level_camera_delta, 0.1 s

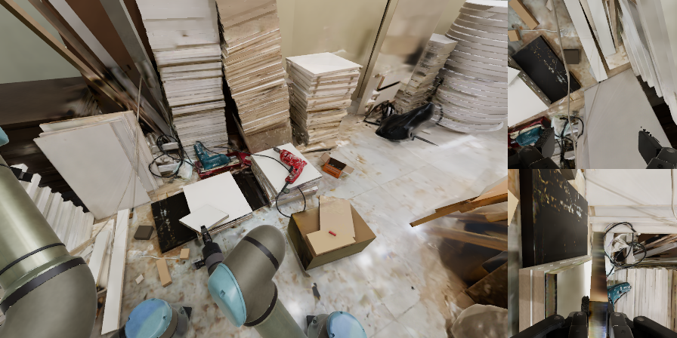R -220 854 439, -44 23 87, -10 -97 20, 19. L -678 425 375, 5 89 46, -100 2 7, 88. Camera 987, 1 71 70, 100 -2 0

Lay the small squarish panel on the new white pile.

R504521503496500498484
